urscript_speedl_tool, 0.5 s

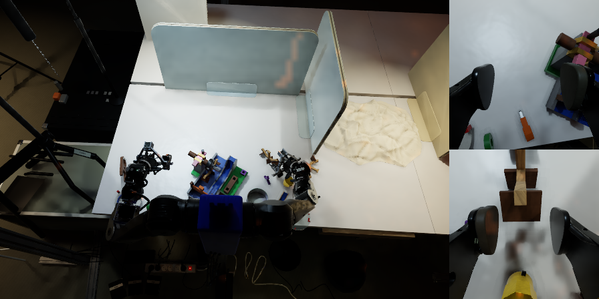R 279 1218 587, -35 77 53, 83 0 55, 53. L -263 1040 529, 22 72 66, 98 -18 -13, 70. Camera 1278, 1 88 48, 100 -1 0

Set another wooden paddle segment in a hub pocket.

speedl(in_tool([-0.001, 0.002, 0.018, 0.00, 0.00, -0.01]), a=5) # right
rq_move(176) # right
speedl(in_tool([0.000, 0.000, 0.000, 0.00, 0.00, 0.00]), a=5) # left
rq_move(43) # left
